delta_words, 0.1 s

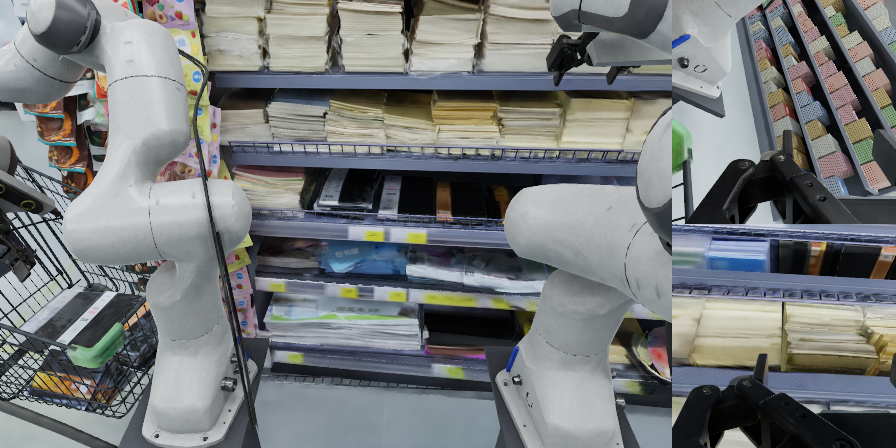R 431 312 845, 6 86 51, -100 2 9, 88. L -571 495 595, 68 12 -72, -30 -85 -43, 60. Camera 732, -3 58 81, 100 5 0

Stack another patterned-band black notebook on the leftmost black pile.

R open 1 L left 21 down 36 away 22 tipaway 3 ccw 5 tipleft 6 close 1
